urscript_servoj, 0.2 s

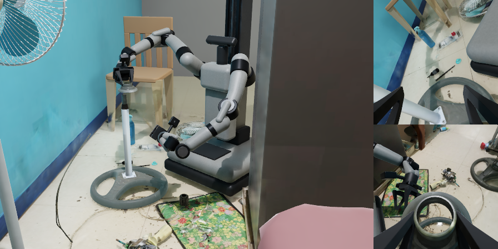R joints -37 115 -27 -124 82 -2 -57, 421 -256 589, 41 79 -45, 89 -46 1, 46. L joints -45 14 -65 -50 37 -69 -85, 364 -81 343, -60 -76 -25, -53 61 -59, 69. Camera 1560 1132 1021, -71 -62 -34, -66 75 0
servoj([-0.6387, 2.0082, -0.4710, -2.1606, 1.4376, -0.0296, -0.9928]) # right
rq_move(126) # right
servoj([-0.7892, 0.2388, -1.1380, -0.8745, 0.6518, -1.2083, -1.4851]) # left
rq_move(61) # left

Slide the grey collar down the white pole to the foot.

servoj([-0.6266, 1.9920, -0.4560, -2.1384, 1.4354, -0.0215, -1.0161]) # right
rq_move(255) # right
rq_move(57) # left
